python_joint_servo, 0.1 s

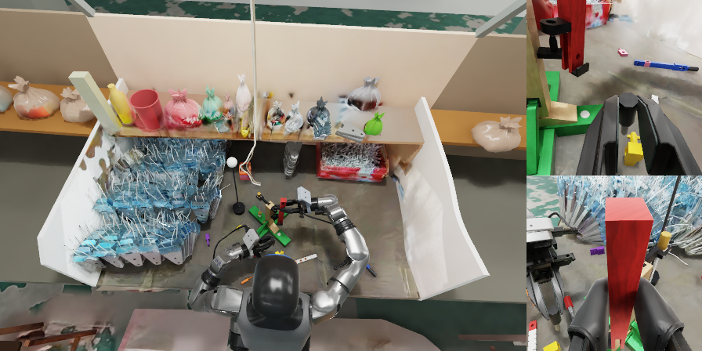R joints -97 -57 74 26 79 7 68, 330 -6 227, -5 97 -25, 100 5 1, 16. L joints -13 40 -2 -44 -54 46 -16, 241 23 129, 50 -84 -19, -83 -53 18, 14. Camera -134 31 1120, 56 4 -83, 7 -100 1
right.servo_j([-1.697, -0.994, 1.290, 0.456, 1.378, 0.121, 1.186])
right.gripper.move(0.016)
left.servo_j([-0.222, 0.693, -0.037, -0.764, -0.944, 0.801, -0.282])
left.gripper.move(0.014)

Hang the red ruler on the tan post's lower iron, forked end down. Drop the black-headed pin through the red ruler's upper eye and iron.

right.servo_j([-1.680, -0.988, 1.299, 0.454, 1.367, 0.110, 1.180])
right.gripper.move(0.000)
left.gripper.move(0.000)
